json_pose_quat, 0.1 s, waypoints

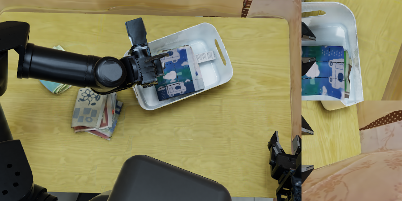R 330 -286 186, 81 14 -58, 16 -99 -1, 51. L 388 130 123, 19 -3 -98, 56 -82 14, 29. Camera 149 39 1168, 15 6 -99, 36 -93 0
{"right": {"position": [0.330, -0.286, 0.186], "rotation": [0.041, -0.885, -0.071, -0.458], "gripper": 0.051}, "left": {"position": [0.388, 0.130, 0.123], "rotation": [0.044, 0.949, 0.300, 0.087], "gripper": 0.029}}

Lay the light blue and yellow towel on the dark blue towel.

{"right": {"position": [0.329, -0.285, 0.186], "rotation": [0.040, -0.885, -0.072, -0.459], "gripper": 0.050}, "left": {"position": [0.355, 0.214, 0.163], "rotation": [0.050, 0.931, 0.349, 0.094], "gripper": 0.030}}
